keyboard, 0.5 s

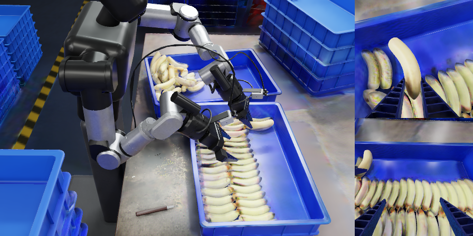R 208 846 784, 80 59 9, 11 0 -99, 103. L 319 912 978, 61 77 -22, -28 -5 -96, 30. Camera 1001, 1 67 74, 100 -2 0

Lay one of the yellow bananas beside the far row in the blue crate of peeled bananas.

L> d26 f22 s29 e3 l1 x30
